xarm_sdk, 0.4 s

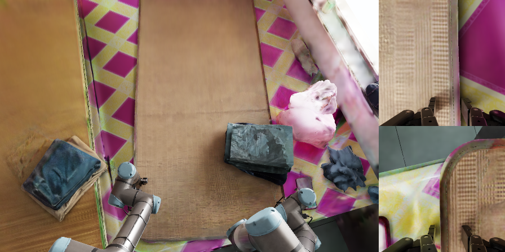R 211 -589 17, -1 0 -100, 25 97 0, 41. L 545 125 16, 0 0 -100, 26 97 0, 41. Camera 174 -13 1632, 35 -13 -93, -29 -96 3
right.set_servo_cartesian([211.3, -589.1, 16.6, -179.8, -0.3, 165.3])
right.set_gripper_position(400)
left.set_servo_cartesian([544.6, 125.2, 16.1, -179.7, 0.0, 165.0])
left.set_gripper_position(398)

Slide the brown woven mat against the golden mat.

right.set_servo_cartesian([212.1, -589.4, 19.6, -179.7, -0.3, 165.3])
right.set_gripper_position(406)
left.set_servo_cartesian([544.2, 126.4, 19.1, -179.8, -0.1, 165.1])
left.set_gripper_position(402)
